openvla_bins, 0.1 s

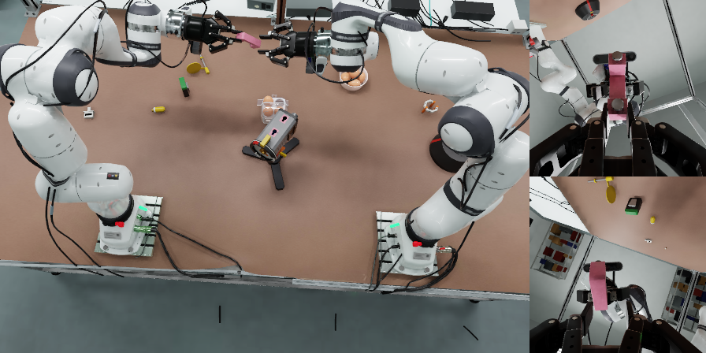R -8 -424 1108, -96 -11 28, -12 99 -2, 46. L -85 -452 1115, 98 18 -2, 18 -98 -7, 22. Camera 1276, 1 -36 -93

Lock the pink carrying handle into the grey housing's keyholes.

128 128 128 128 128 128 131 128 128 128 127 129 126 1
